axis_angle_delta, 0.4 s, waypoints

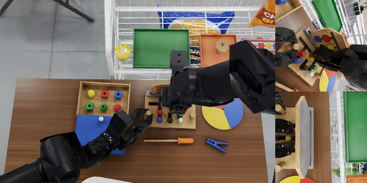R 424 -125 47, 11 -1 -99, -6 -100 0, 13. L 398 -50 50, 56 -62 -55, -74 -67 1, 16. Camera 148 -12 1070, 31 0 -95, -2 -100 0

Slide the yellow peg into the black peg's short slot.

right position: -0.4 0.0 0.0; rotation: -0.67 0.17 0.72 0.3; gripper: 0.3
left position: 0.0 0.7 -0.8; rotation: 0.84 0.28 0.47 1.2; gripper: 0.0
